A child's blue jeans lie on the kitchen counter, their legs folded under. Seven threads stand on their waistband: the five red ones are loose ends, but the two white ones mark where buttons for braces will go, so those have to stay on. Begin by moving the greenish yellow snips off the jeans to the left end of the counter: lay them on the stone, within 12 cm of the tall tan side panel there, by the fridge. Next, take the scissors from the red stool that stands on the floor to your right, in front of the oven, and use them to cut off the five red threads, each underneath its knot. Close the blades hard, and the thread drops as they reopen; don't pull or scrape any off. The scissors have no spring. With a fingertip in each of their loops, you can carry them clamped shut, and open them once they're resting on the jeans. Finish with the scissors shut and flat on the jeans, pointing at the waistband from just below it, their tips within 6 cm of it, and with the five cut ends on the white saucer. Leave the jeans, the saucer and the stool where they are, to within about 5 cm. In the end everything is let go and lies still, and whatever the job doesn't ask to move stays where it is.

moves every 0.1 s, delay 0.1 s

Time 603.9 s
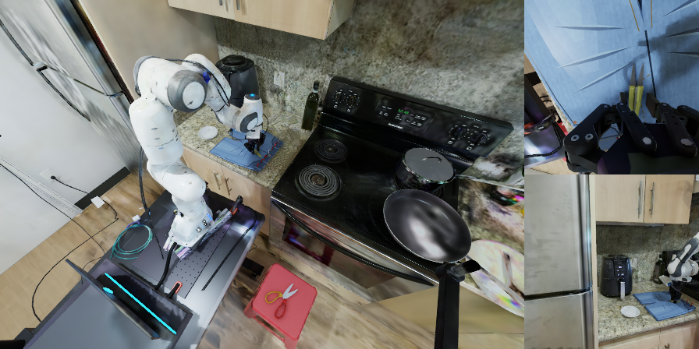C553 R489715455500600500575500566036e437572384

R500497499
R500497499
R500498499
R500498499
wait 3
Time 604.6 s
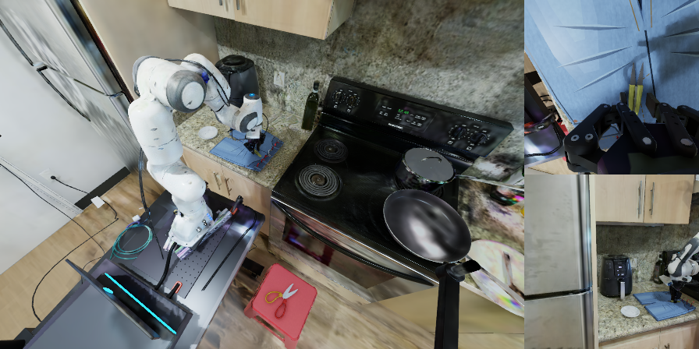C553 R489715455501600500575499566036e437572383

R500500499499500501464
R500501499499500501464
R500500499499500501467
R500500499499500501478
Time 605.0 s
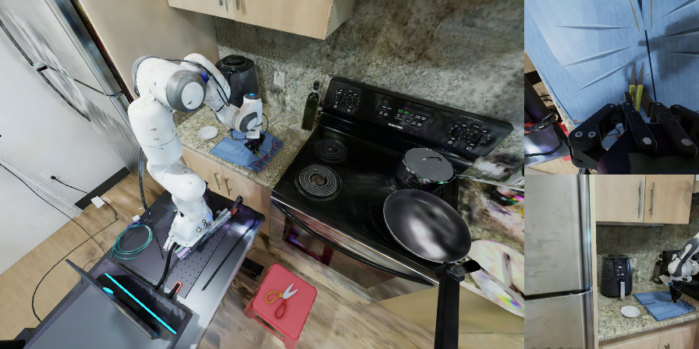C553 R489714455501600500575499566018e437572383

R500501499499500501486
R500501499499500501486
R500501499499500501486
hold
